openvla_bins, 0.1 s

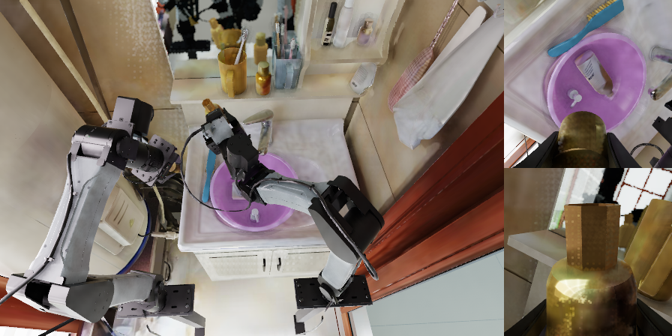R -97 -141 773, -38 -81 44, 87 -48 -12, 52. L -198 -4 700, 25 16 95, 52 -85 0, 30. Camera 870, -2 -55 -83

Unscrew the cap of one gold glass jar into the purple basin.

117 122 128 126 124 136 28 119 132 128 128 122 132 0
